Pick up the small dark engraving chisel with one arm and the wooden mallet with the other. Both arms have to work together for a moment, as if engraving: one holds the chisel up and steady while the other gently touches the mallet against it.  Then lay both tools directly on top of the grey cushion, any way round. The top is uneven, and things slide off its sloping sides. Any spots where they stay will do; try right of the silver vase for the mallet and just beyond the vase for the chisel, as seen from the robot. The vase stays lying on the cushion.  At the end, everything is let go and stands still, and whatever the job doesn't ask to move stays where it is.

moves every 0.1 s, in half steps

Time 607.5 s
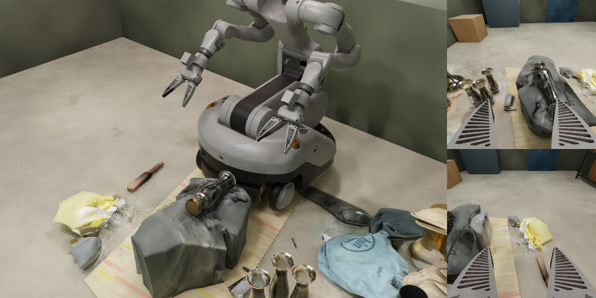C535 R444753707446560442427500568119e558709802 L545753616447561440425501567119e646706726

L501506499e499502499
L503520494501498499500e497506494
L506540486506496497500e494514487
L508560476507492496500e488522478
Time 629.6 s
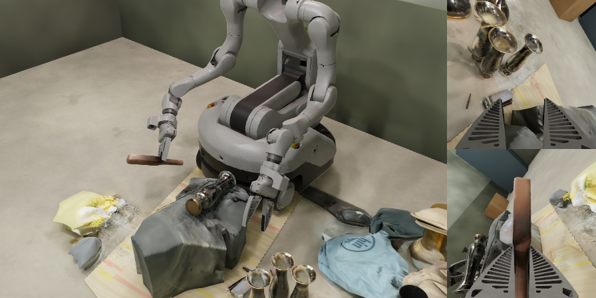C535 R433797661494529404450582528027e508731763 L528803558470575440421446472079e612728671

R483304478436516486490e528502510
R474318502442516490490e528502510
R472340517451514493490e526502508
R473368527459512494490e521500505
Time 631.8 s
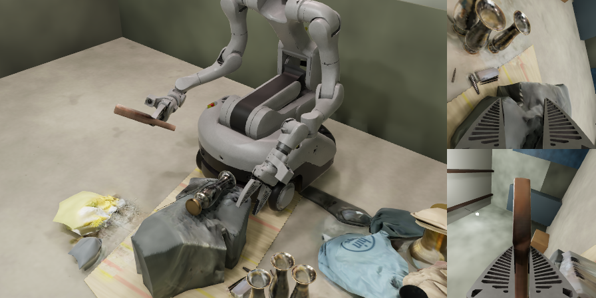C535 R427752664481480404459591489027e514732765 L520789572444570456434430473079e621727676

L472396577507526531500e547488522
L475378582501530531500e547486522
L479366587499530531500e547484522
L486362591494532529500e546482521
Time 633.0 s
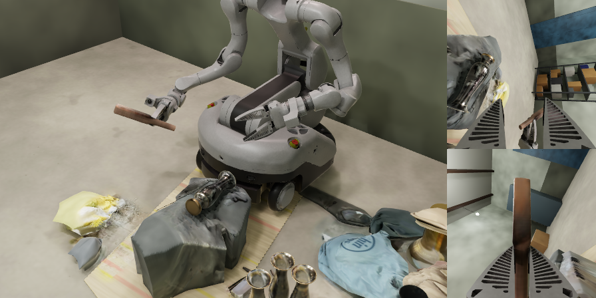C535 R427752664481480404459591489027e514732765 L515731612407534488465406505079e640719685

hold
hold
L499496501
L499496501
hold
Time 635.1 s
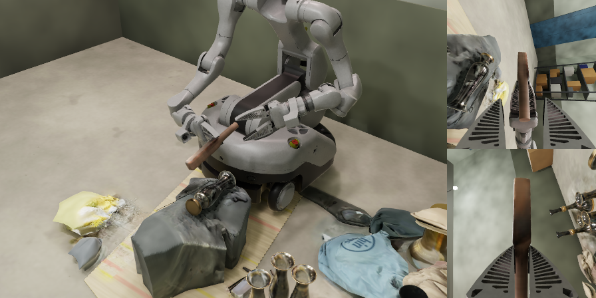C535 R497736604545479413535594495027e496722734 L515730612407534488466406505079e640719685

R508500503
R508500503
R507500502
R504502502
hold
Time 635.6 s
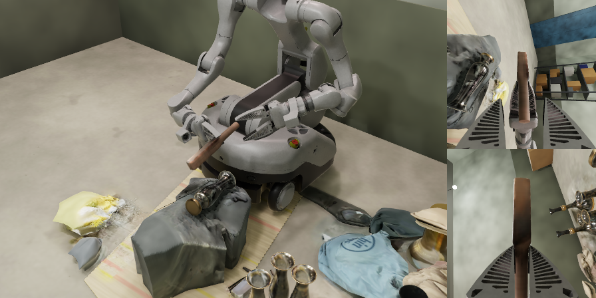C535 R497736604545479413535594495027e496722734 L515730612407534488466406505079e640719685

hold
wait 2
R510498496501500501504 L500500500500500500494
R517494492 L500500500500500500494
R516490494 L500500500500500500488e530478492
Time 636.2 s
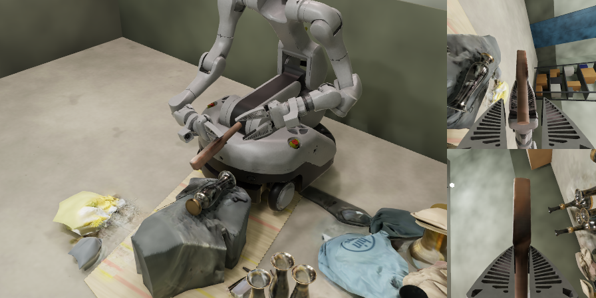C535 R501736603547480414534594496027e498723734 L515729612406533489467406505071e640719685

R510494493 L500500500500500500488e539470489
R506494492e505510520 L507512496500498494488
R505494493e500510521 L503506500500498497488
R500508497 L500502500500500500488
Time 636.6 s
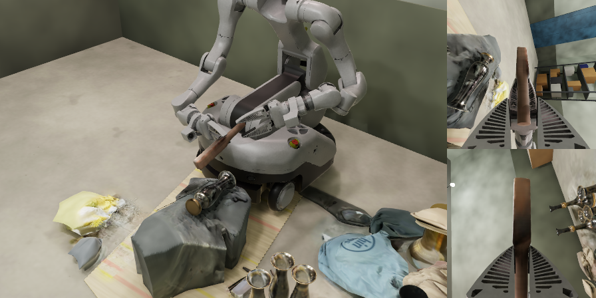C535 R503734602546479414534594496027e499724736 L515730612407534488465406505050e644716683

R502502496 L500502497500500500493e526478490
R506498495 Le527476489
R506496495
R506498495e501506516
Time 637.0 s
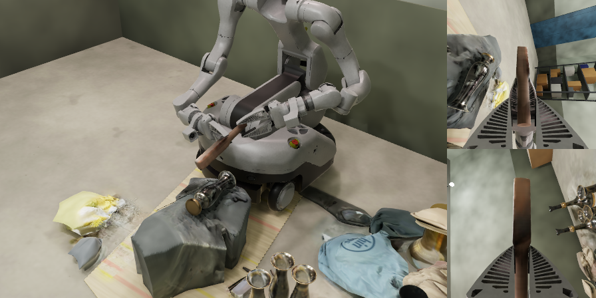C535 R505734602546480414534594496027e500724736 L515730612407534488465406505046e647714682

R504498496e499506517
R497504497
R499500496
R504500496 Le513488496
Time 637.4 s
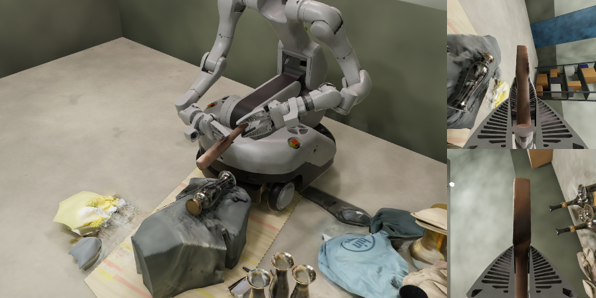C535 R506733601546480414534594496027e500725738 L515730612407534488465406505046e647713682

R506498495 Le513488496
R506498495
R506498495e501504513
R504498496e499506514
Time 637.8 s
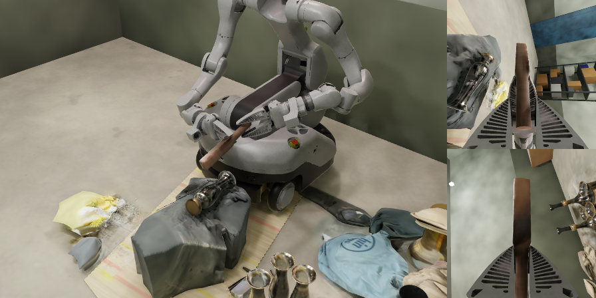C535 R509733600546479414535594496027e501726739 L515730612407534488465406505046e648712681

R497502497
R497498497
L500498500500500500494
L500498500500500500494
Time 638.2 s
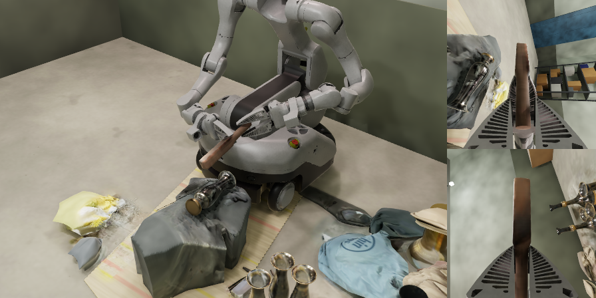C535 R509732600546480414534594496027e501726740 L515730612407534488465406505041e649712681

L500500500500500500488
L500500500500500500488
L500500500500500500488
L500500500500500500488
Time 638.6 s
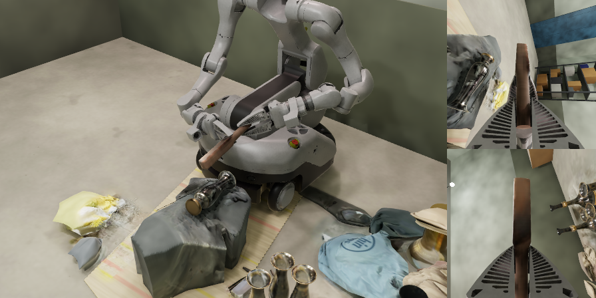C535 R508732600546479414534594496027e501726740 L515730612407534488465406505028e649712681

L500500500500500500494
L500500500500500500494
L500500500500500500494
L500500500500500500504
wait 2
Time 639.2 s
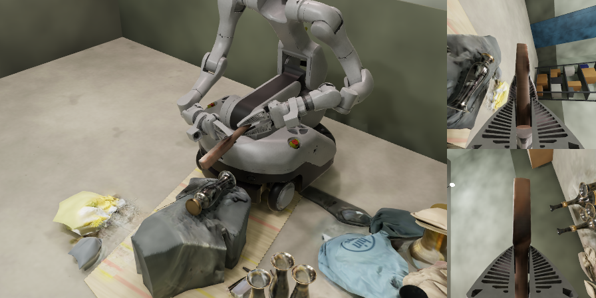C535 R508732600546479413534594496027e501726740 L515730612407534488465406505028e649712681

R499500499500500500534 L500500500500500500490
R499500499500500500534 L499498501
R500500500500500500521 L500498500
L500500500
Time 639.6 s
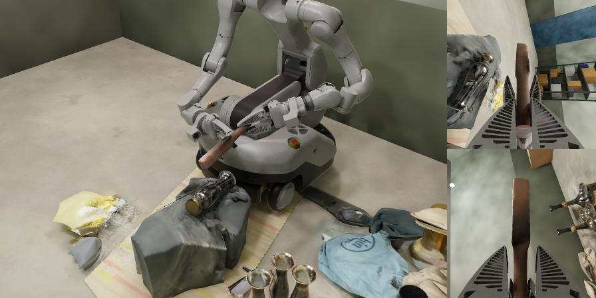C535 R508733600545479413535594496059e501726740 L515730612407534488465406505028e649712681

hold
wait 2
R495502507500500500511
R490504512500500500511
R487506515499500499507
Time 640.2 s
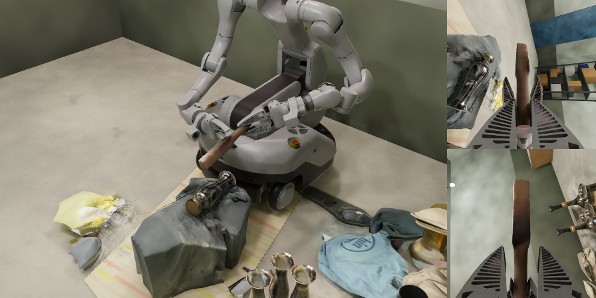C535 R508733601545480413534594496068e500726740 L515730612407534488465406505028e649712681

R485506516
R488510514
R490506512
R488504511
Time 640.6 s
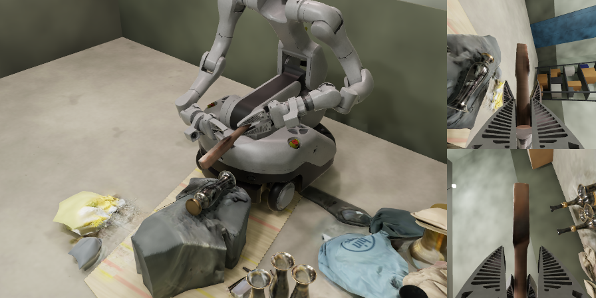C535 R506734603545479413535593495069e499726741 L515730612407534488465406505028e649712681

R488504511e485502516
R488504511e485502516
R485506508
R488500505
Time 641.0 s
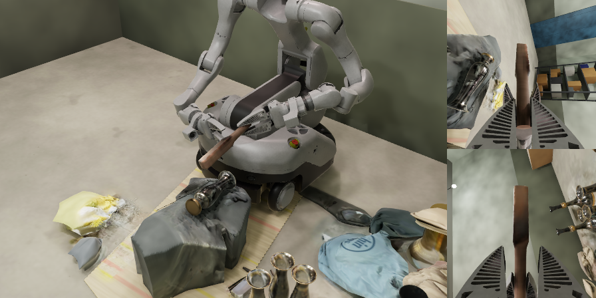C535 R504735605545479413535594495069e497726743 L515730612407534488465406505028e649712681

R491500505
R493500507
R493500507
R493500507
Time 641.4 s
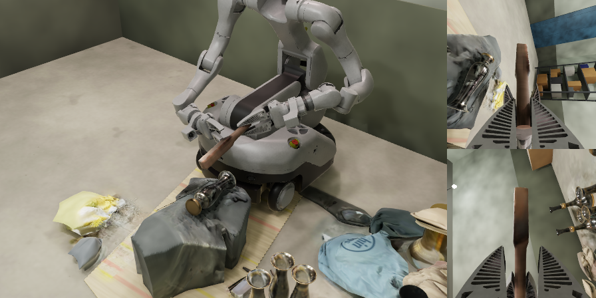C535 R503735606545479413535594495069e496726744 L515730612407534488465406505028e649712681

R491502508e487500512
R491500508e485500513
R487504506
R488502505
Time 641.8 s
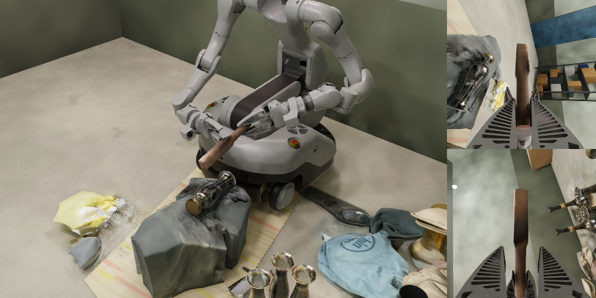C535 R501736607545479413535593495069e494726746 L515730612407534488465406505028e649712681

R494500503
hold
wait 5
L500500494501498501490e500500500
L500502476508494503490e496502496
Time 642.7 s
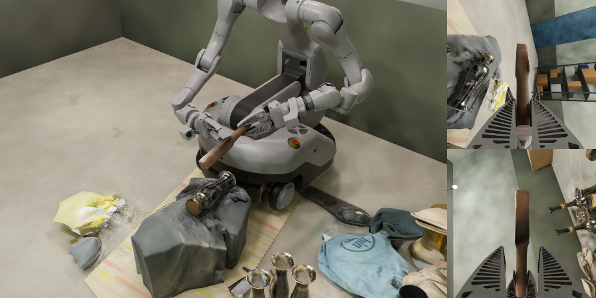C535 R501736608545479413535594495069e494726746 L515731611407534488465406503028e648712681

L498506450515486505490e492504488
L496510428522480507490e487506480
L499520409529474506490e484506474
L504532394535470506490e480506466
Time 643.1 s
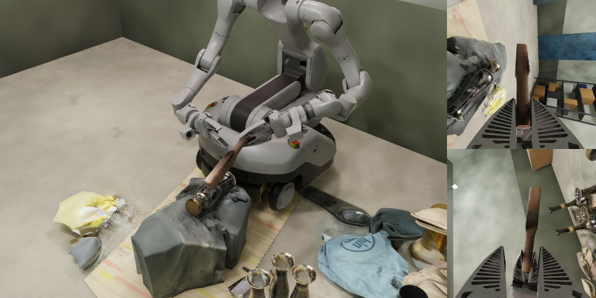C535 R501736608545479413535594495069e494726746 L515736596408534480469407481028e646713677

L510548383541466506490e479506462
L517568379548462505490e476504459
L525586385552462501490e474504456
L532604395555462498490e472502455
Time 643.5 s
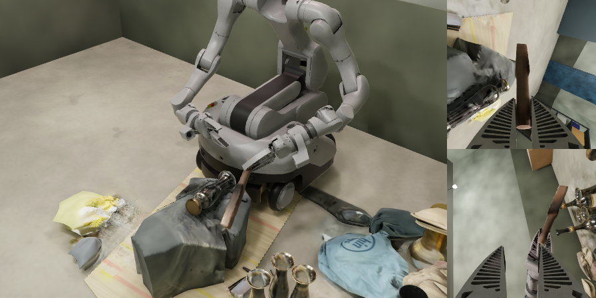C535 R501736608545479413535594495069e494726746 L520753574414542470481420443028e641714669

L537614410557460497490e472500455
L542624427558460496490e472498455
L545628448560464494490e472496455
L548626467558466493490e472494455
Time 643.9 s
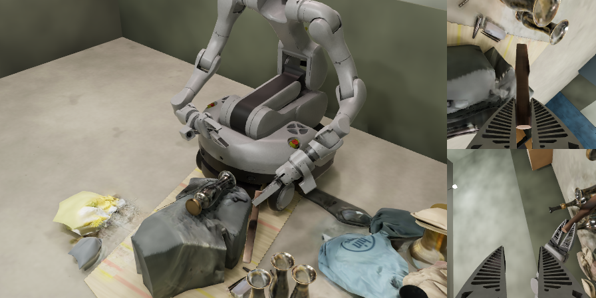C535 R501736608545479413535594495069e494726746 L529780562425559470498452412028e636714661

L547616484556468493490e475492458
L545604499551470494490e478492464
L542590508546472494490e479492468
L536572516540478493490e483492472
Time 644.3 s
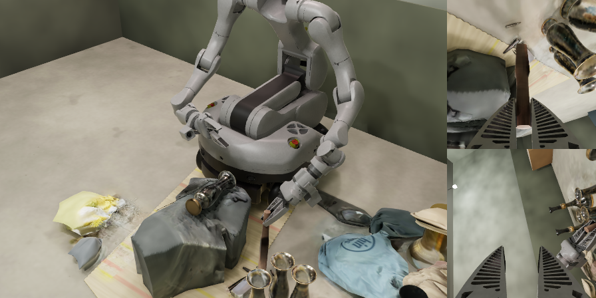C535 R501736608545479413535594495069e494726746 L538802564434572479515485402028e632713654

L529554517533482495490e486492475
L519534512524486497490e490494483
L510518508514492498490e493496490
L501502501506498500490e497498494
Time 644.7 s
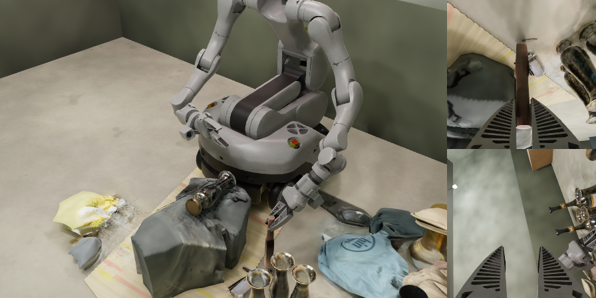C535 R501736608545479413535594495069e494726746 L542809567438577485523499403028e630712651

L497496500
L497494497
L496492496
L494492497
L494492497
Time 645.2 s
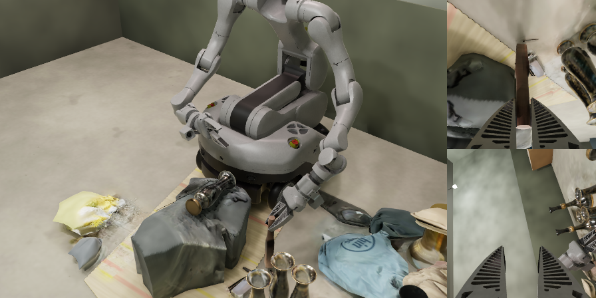C535 R501736608545479413535594495069e494726746 L542809567437577485523500403028e629712651

L496494498
L497496497
hold
hold
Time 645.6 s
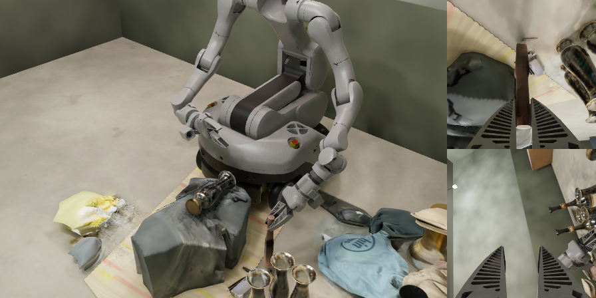C535 R501736608545479413535594495069e494726746 L542808567437576485523500403028e629712651

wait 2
L502504493500494500506
L502504485500490500500
L502506482500488500500
L502506482500490500500e475526517
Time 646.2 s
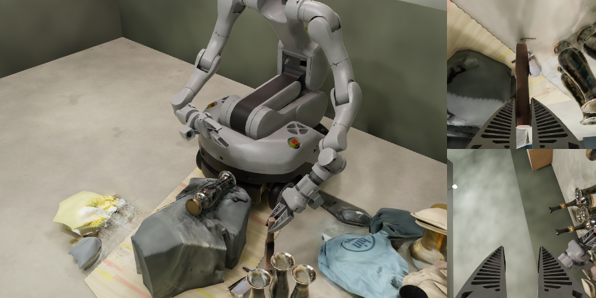C535 R501736608545479413535594495069e494726746 L543809563438576481529500404028e628713652

L501506483500490500500e472530520
L492508494501492501500
L497506494500494500500
L505508487500494497500
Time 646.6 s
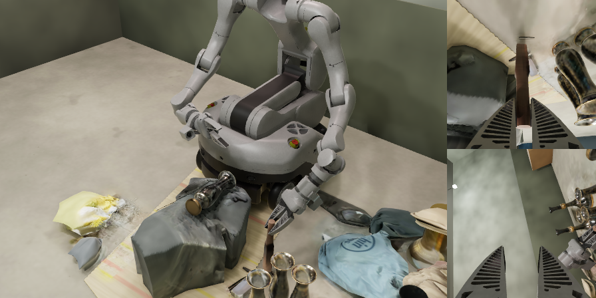C535 R501736608545479413535594495069e494726746 L542809562438575479533500406028e625716654

L506510489500494497500
L506512489499494499500e484512506
L506512492e484512509
L497510497500496500500
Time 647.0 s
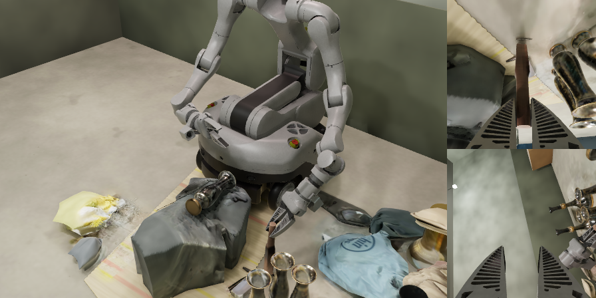C535 R501736608545479413535594495069e494726746 L543811560439576476536500407028e623718655

L500508494
L505510490500496497500
L508508490
L506510495
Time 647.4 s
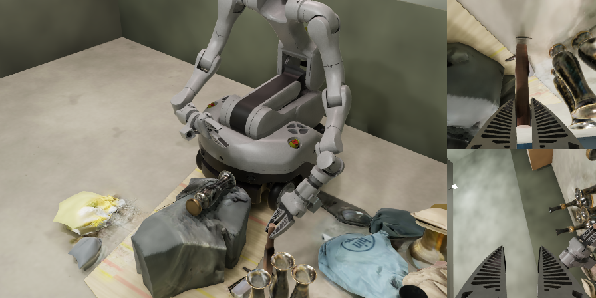C535 R501736608545479413535594495069e494726746 L542812559439576476538501407028e622718655

L506512497
L503512497
L503512497
L503512497
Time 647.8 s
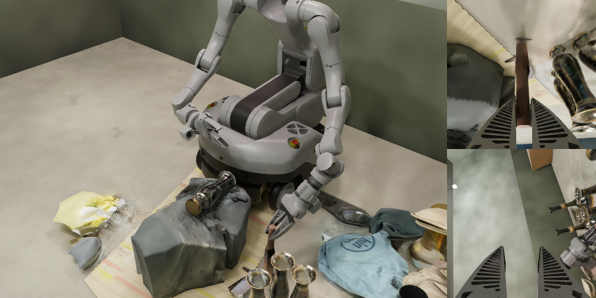C535 R501736608545479413535594495069e494726746 L542813559439576476538501408028e621718654

L503508497
L503506497
L504504499
L504504499
L504504499
L504504499
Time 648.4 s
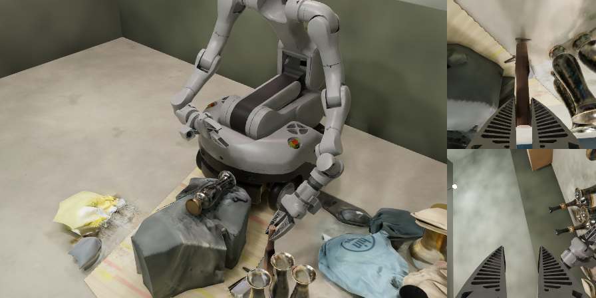C535 R501736608545479413535594495069e494726746 L543814559440576476538500408028e621718654

L503504500
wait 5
L500502500
L500506500
L500506500
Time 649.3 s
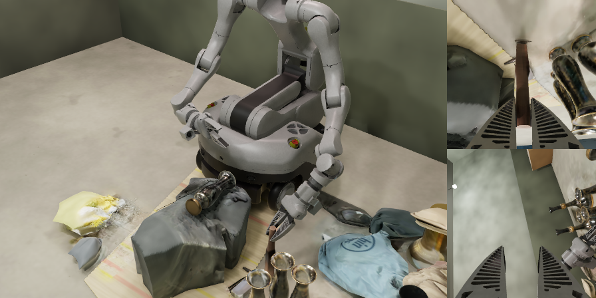C535 R501736608545479413535594495069e494726746 L543815559440576475538500408028e621718654

L499504499
L497502497
L497502497
L497500497
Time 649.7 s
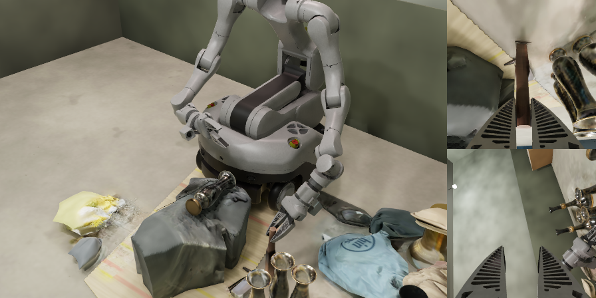C535 R501736608545479413535594495069e494726746 L543816559440576475538500408028e621718654

L497500497e491506505
L497500497e491506505
L491500502
L494500500
